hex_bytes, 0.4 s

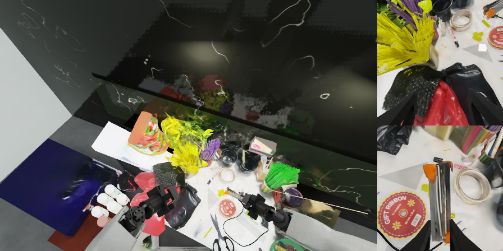R 255 933 214, -53 66 54, 52 -25 82, 20. L -67 793 207, 53 64 55, 51 28 -81, 55. Base. Camera 1056, 0 82 57, 100 0 0

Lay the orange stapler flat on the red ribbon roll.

8D36FD7C09138AA5F6FFF89EA3792969B8CF9C5606800800800
